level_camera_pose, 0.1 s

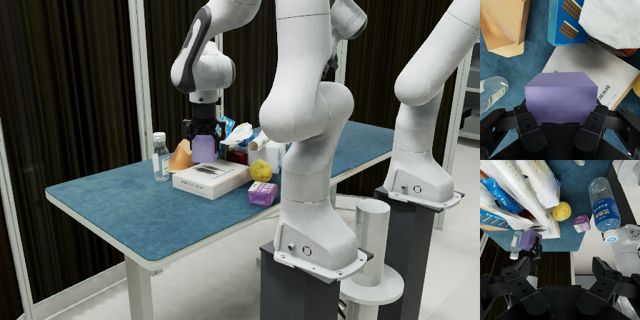R 188 270 1485, -53 67 -53, 71 0 -71, 85. L -114 454 1372, -1 100 0, 99 1 -10, 65. Camera 564, 0 34 94, 100 0 0
R547568621447567447571500429085 L472613593499600500599501490065

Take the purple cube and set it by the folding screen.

R544568620444561444571500429085 L474599591511599504599489493065
